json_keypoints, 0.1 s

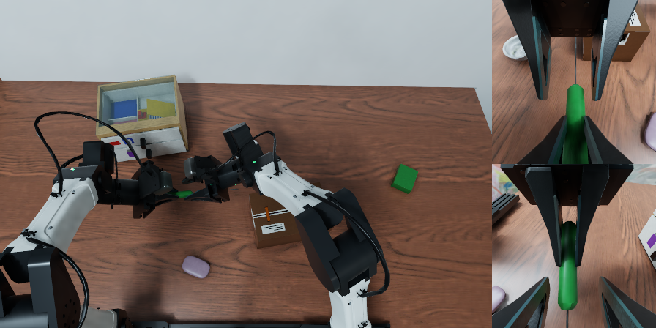R 324 116 145, -19 90 -38, 97 23 4, 44. L 310 153 144, 20 -77 -60, -97 -23 -2, 16. Camera 18 -35 879, 46 1 -89, 2 -100 -1
{"right": {"points": [346.7, 7.7, 190.9, 292.3, 108.8, 143.4, 355.0, 123.3, 146.2]}, "left": {"points": [286.4, 245.4, 216.7, 292.6, 148.5, 144.0, 327.3, 156.7, 144.8]}}

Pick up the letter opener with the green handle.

{"right": {"points": [342.1, 5.0, 182.1, 287.5, 105.4, 133.5, 350.0, 119.4, 134.3]}, "left": {"points": [286.3, 245.4, 216.8, 300.0, 150.3, 144.2, 319.5, 154.9, 144.7]}}
